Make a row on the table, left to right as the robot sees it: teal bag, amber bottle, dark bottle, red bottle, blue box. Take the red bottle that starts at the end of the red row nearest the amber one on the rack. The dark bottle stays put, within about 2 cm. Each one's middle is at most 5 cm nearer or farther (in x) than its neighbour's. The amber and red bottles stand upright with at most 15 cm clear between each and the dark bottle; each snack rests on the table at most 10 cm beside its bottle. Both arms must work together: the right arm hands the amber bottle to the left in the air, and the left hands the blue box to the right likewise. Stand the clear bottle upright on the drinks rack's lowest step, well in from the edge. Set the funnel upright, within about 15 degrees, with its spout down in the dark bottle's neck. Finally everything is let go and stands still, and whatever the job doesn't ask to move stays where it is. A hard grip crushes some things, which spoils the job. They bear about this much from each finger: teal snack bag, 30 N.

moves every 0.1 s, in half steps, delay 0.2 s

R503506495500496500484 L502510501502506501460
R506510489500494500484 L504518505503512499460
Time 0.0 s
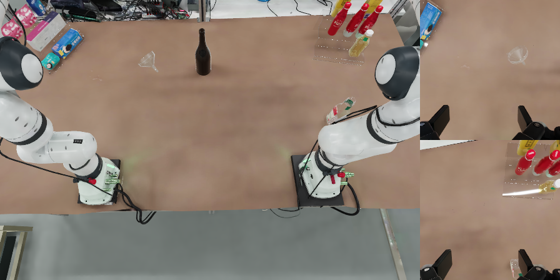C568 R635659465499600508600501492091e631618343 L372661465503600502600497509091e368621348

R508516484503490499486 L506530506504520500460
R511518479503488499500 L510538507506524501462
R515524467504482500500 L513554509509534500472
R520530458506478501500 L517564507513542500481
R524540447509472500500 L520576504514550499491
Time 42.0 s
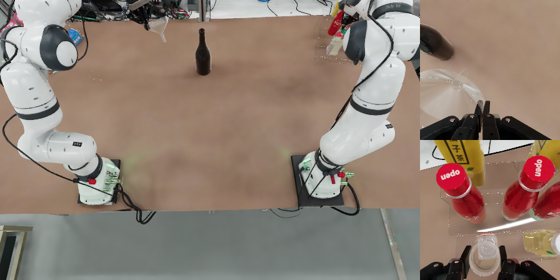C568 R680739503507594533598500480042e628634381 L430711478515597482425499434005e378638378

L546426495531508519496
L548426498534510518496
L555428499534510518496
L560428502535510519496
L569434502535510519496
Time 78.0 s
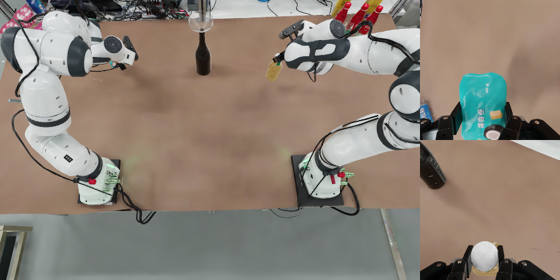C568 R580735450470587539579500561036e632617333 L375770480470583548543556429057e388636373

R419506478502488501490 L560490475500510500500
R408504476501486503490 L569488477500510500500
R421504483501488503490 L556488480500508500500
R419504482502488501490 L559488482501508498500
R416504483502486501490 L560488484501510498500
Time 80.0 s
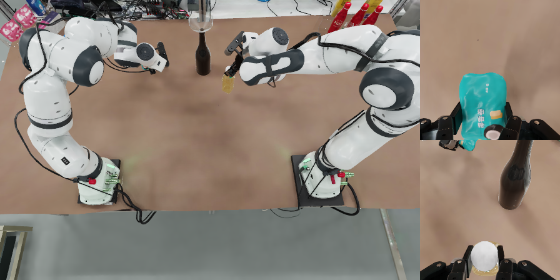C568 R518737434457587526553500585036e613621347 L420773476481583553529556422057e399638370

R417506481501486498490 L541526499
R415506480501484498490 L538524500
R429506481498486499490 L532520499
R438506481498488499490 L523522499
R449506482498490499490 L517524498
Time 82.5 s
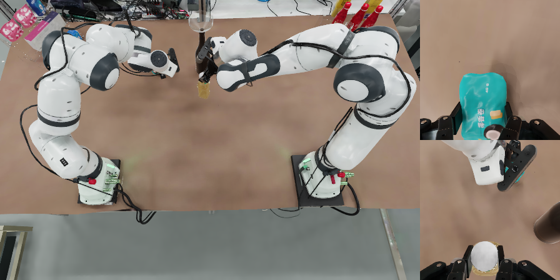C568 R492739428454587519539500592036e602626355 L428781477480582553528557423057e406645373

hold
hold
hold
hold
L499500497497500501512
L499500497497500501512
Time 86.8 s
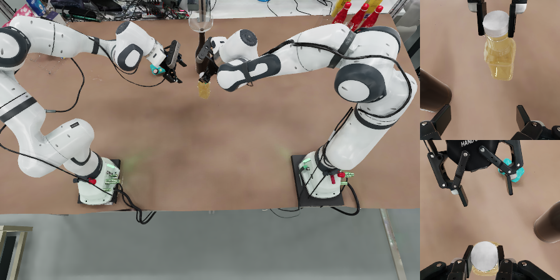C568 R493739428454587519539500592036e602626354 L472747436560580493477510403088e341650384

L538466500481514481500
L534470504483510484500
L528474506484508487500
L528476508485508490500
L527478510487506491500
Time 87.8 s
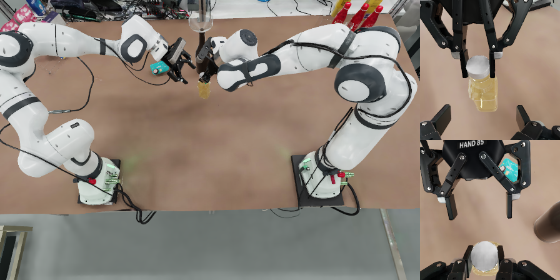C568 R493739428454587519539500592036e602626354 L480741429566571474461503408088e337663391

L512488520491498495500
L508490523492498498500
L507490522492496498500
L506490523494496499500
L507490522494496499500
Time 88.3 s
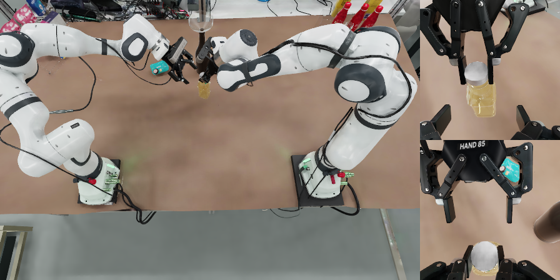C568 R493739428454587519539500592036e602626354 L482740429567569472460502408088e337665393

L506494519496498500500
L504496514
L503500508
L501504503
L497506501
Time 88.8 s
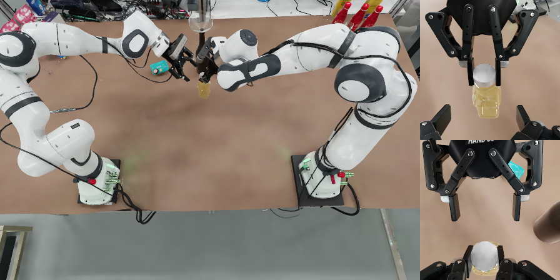C568 R493739428454587519539500592036e602626354 L483739432567568472461500408088e338665393

L496506498
L496504500
L498502499
hold
hold
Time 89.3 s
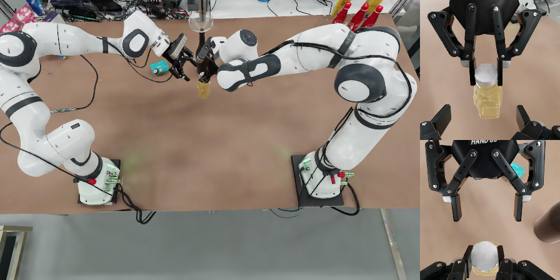C568 R493739428454587519539500592036e602626354 L482739432567568471461500408088e338666394

L505508496
L508512493
L525530486
L539542482
L536536487
L541534490
L540530494502496496500
L538528497504494497500
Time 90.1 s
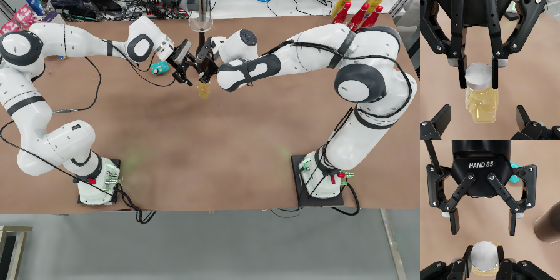C568 R493739428454587519539500592036e602626354 L487746427566569469459498409088e342667396

L531522501504494497500
L528520503504494497500
L525516504504496497500
L524514506504496497500
L524514506504496497500
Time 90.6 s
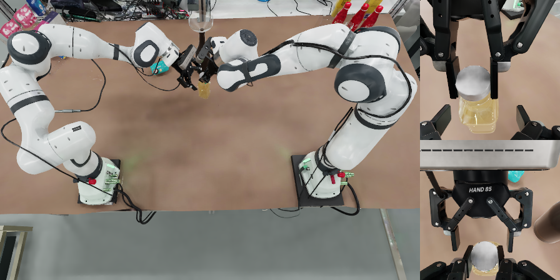C568 R493739428454587519539500592036e602626354 L491750426566569469459498409088e346668398

L521510507504496497500
L520510506504494497500
L520512506504494497500
L520512506504494497500
L518510505
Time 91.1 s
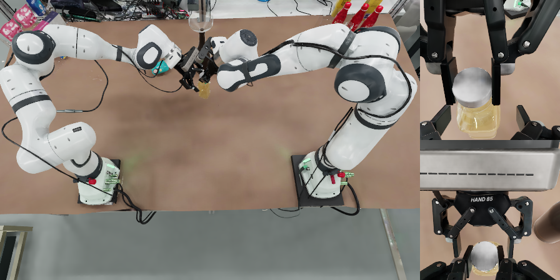C568 R493739428454587519539500592036e602626354 L493752425566568469460498409088e348669399

L514504507
L511502508
L509500509
L509500509503496499460
L509502505501496498460
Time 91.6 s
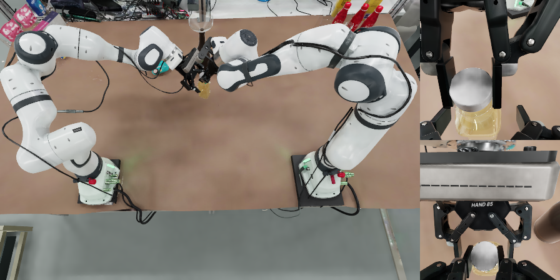C568 R493739428454587519539500592036e602626354 L494753425567568470460499408088e349670399

L508502502500496500460
L504500500500498500460
L502500501500498500460
L500498500500500500460
L500498500500500500460
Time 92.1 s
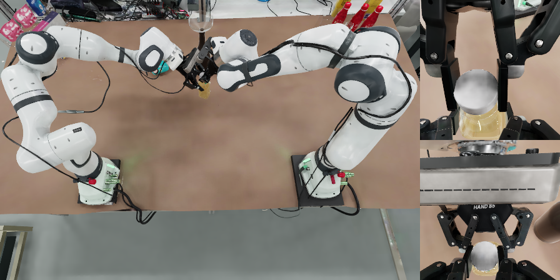C568 R493739427454587519539500592036e602626354 L496754426568568472461500408058e349671399

L500498500500500500460
hold
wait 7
R499500502502500501520
R499500502502500501520
R499500502500500500520
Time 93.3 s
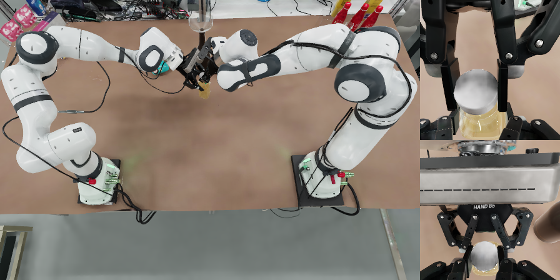C568 R493739428454587519539500592036e602626354 L496753426568568472461500408058e349671400

R502504496498500499514
R503506495498500499505
R503508495
R503506495
R504506497
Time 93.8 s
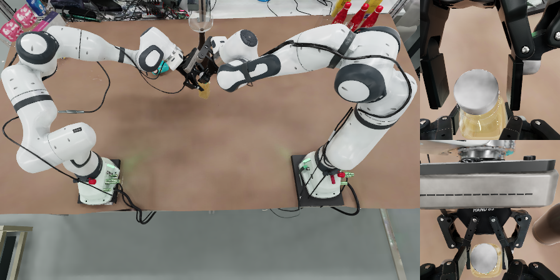C568 R492738428453586520539500592056e602626354 L496754426567568472461500408058e349671400

R504506497
R504506497
R504506497
R502506496
R506494497 L497498501
R509484496498504499500 L497500501
R526462493498508499500 L492504503500498500490
R545438492500512500500 L488506505
R572438500501514498500 L486508506
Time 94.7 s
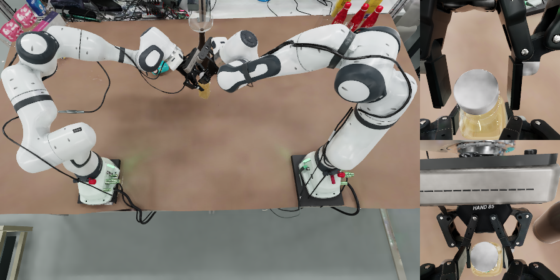C568 R493737428454586520541501591056e604625353 L496754426567568472461500408058e349671400

R594446507501516498500 L483512507500496500490
R608460514501516498500 L478514507
R586476509501510498500 L481512506
R586484514501510498500 L479512505500494500490
R586486516501512498500 L479514505
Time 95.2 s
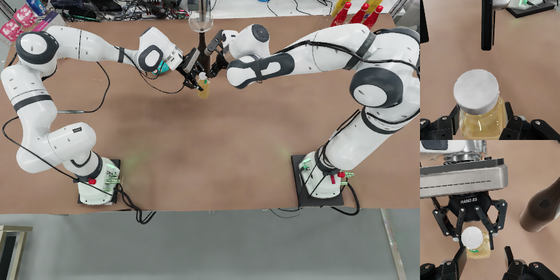C568 R505730431455586525549500587056e611621348 L494755427567568472462500407058e349671399

R596484524501514498500 L478514504
R582484521500512500500 L478514502
R585482522502512501500 L478512504501494498490
R586480521502512501500 L476514508501494498490
R595480525502512501500 L473514508501494498490
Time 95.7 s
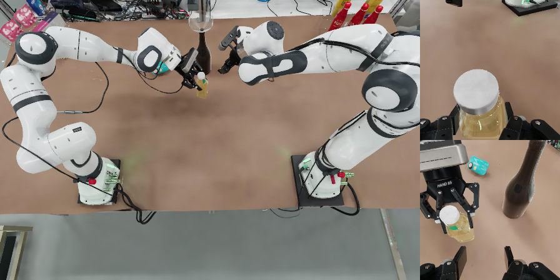C568 R519729435458586528557501582056e617619344 L493756428568568473464499407058e348671399

R582482521502508501500 L474514507
R584480522504508500500 L474510511501494498490
R585482522503510499500 L475510514501494498490
R593480524503510499500 L473508517501494498490
R579482521503508499500 L476508515
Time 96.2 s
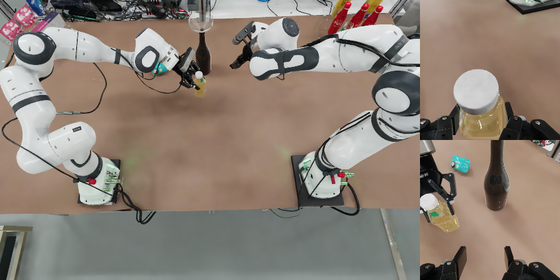C568 R534728441460586532564501577056e623618340 L490757431569568476467499406058e346671399

R584482522503508499500 L475508518501494498490
R585482522503508499500 L474508520501494498490
R593482524503510499500 L473508526501492498490
R580482520503508499500 L475508521501494498490
R580482520503508499500 L474508524501494498490
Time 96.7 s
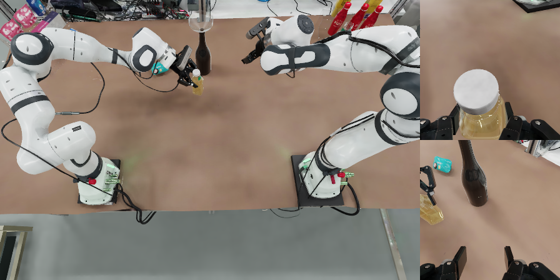C568 R549726447463586536571501571056e627617337 L486758435569568478470499404058e344671398

R584482522503508499500 L474508527501492498490
R593482524503508499500 L472508532501492498490
R580484520503506499500 L476506528501492498490
R582482521501508498500 L475506530501492498490
R582482521501508498500 L475506530501492498490
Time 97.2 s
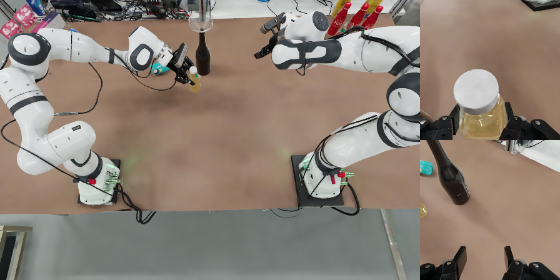C568 R563725452466585540577501564056e631617334 L482758439570569481474500403058e342671397

R591480525503510499500 L473508533500492500490
R577482521503506499500 L476508528500494500490
R581484522504506497500 L475508530500492500490
R583484523502508496500 L474506532498492499490
R592482526502508496500 L472508535498492499490
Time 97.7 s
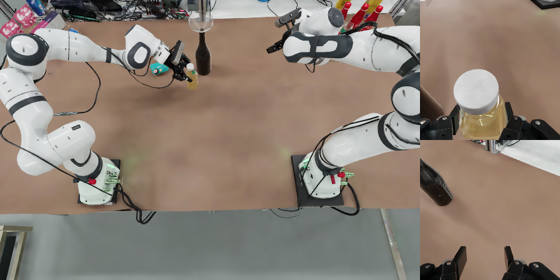C568 R577723457468585543582501558056e634617332 L479759444571569484478500402058e340671397

R577484521502506496500 L475506530498492499490
R581482522502506496500 L476506528498492499490
R582482525502508496500 L476508528498492499490
R592480531502508496500 L472508531498492499490
R578482528502506496500 L476508528497492496490
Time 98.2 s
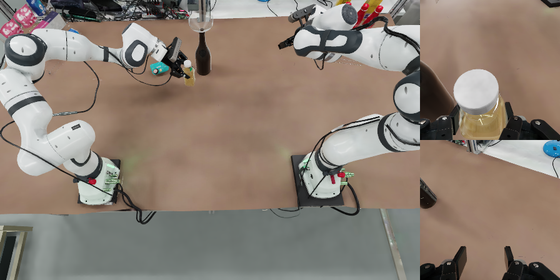C568 R592722462472585545586502550056e636617331 L475759450571569487482501402058e338672396

R579480530502506496500 L476506528497492496490
R582478534504506497500 L475506530497492496490
R590476539502508496500 L474508532497492496490
R577478534502506496500 L479508527497492496490
R578478537502508496500 L479508527497492496490
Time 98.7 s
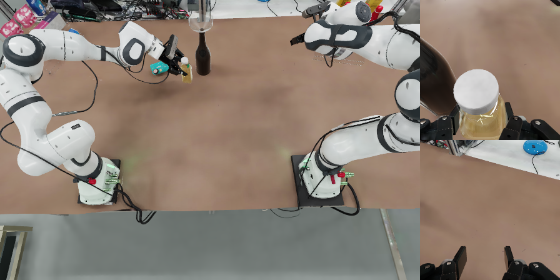C568 R607721466475584548590502543056e637618331 L471759455572569491486501401058e337672396

R581480540503508495500 L478508529497492496490
R590482543503510495500 L476506533497490496490
R579486539501506494500 L479506527497492496490
R582488541500506496500 L478506529497492496490
R585488545500508496500 L478508529497492496490
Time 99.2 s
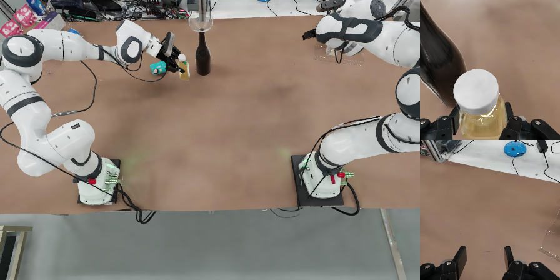C568 R621718471479583551594502535056e638618331 L467760460572569494490501401058e336673396

R595486550500510496500 L476508533496490495490
R580488545500508496500 L479508527496492495490
R582488546500508496500 L477508526496492495490
R583488548500508496500 L477508526496492495490
R591486550500510496500 L475508530495490497490
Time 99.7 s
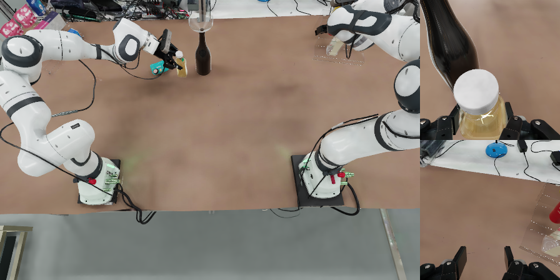C568 R635717476483583553596502527056e638618334 L464760466572569497494501400058e335673395

R578488546500508496500 L478508525496492498490
R582488546500508496500 L481508524496492498490
R586488548500510496500 L479508523497492496490
R595486550500510496500 L478508525497492496490
R580488545499508497500 L480508521496494495490
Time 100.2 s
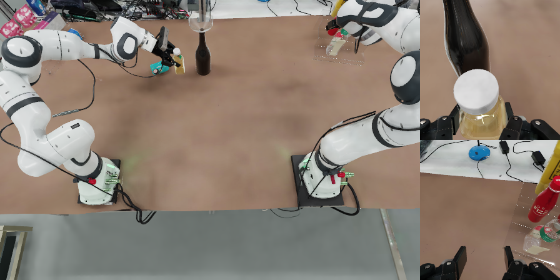C568 R649715481488583554598501519056e638618339 L461761470572569499498501400058e334674395

R584488547499508497500 L482510522496494495490
R587488548500510496500 L483512520496494495490
R595486552500510496500 L483514518497494496490
R582488546500508496500 L485514515496494498490
R584488547500508496500 L487516511496496498490
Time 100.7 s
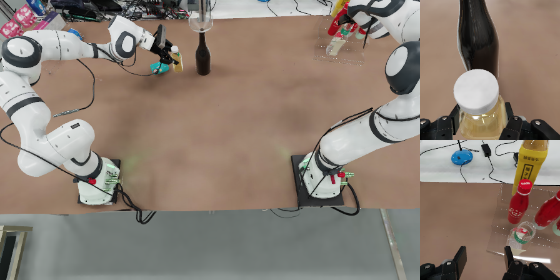C568 R664714486493583556599502510056e637619345 L458761474572569502501501400058e334675395

R587488548500510496500 L487518511497496496490
R597488551500510496500 L489520512497496496490
R584490547500508496500 L491520509497496496490
R586490548500508496500 L494520508
R589488549500508496500 L497520505
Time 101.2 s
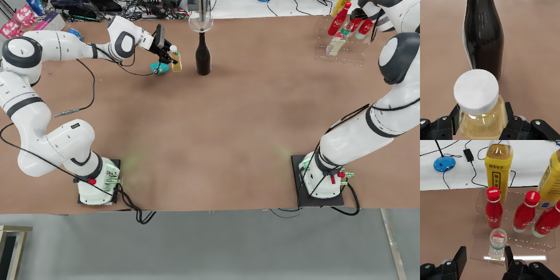C568 R678712492497583556600502502056e636620353 L456763476572569503503501400058e333675395

R597488551500510496500 L497520505
R584488547500508496500 L497518505
R587490548500508496500 L499520506
R587490548500508496500 L500522504
R589490549498508495500 L500522504
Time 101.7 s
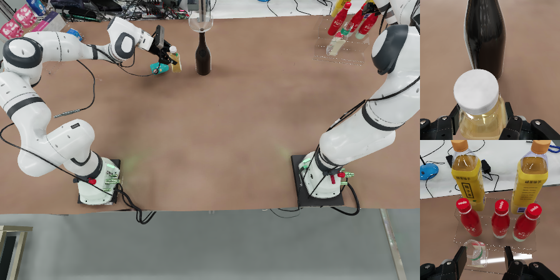C568 R693710497502582557600502493056e636623362 L456764476572569503504500400058e333677396

R579492544498506495500 L500522504
R569492541498506495500 L502522505
R559494538500504496500 L502522505
R551494536500504496500 L502522505
R540494530 L502520505
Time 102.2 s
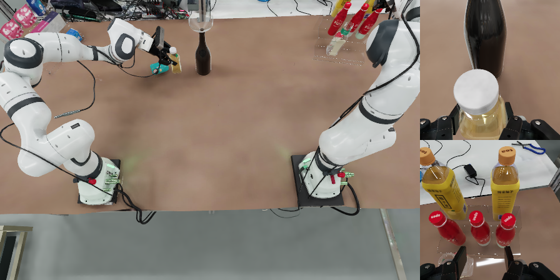C568 R704710502506582557599501488056e637626369 L455766476572569503504499400058e333678396

R536494526499502497500 L502518505
R533494524 L502516505
R533494522500502500500 L500516504
R532494521 L500514504
R532494521501504498500 L501510503
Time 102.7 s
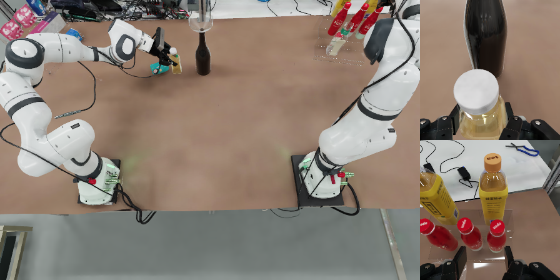C568 R709709504508582557599500486056e637628373 L456768477572569503504500400058e333678396

R532494521 L502504501
R525496520
R520496517
R517496516
R512496515
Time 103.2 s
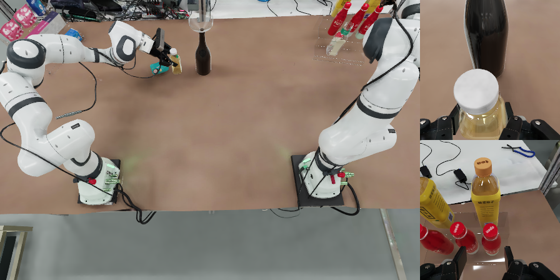C568 R712709505509582557599500484056e638630375 L456769477573568503504500400058e334679397

R513496514
R513496514
R511496513
R507498508
R503500506
